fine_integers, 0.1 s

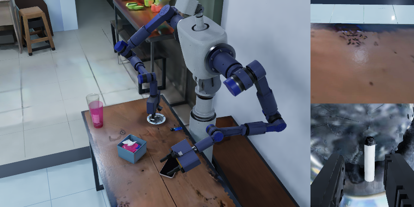R 229 -137 43, -1 -1 -100, 60 80 -1, 19. L 369 425 171, 92 0 -38, 0 -100 0, 82. Camera 804 1474 1305, -28 -78 -56, -94 34 0
22872,-13666,4291,-9836,-29801,121,1909,36885,42539,17079,26131,5,17423,8200

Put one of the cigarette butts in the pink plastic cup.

22898,-13569,3977,-9891,-29796,167,2010,36885,42521,17073,26117,17,17412,8200
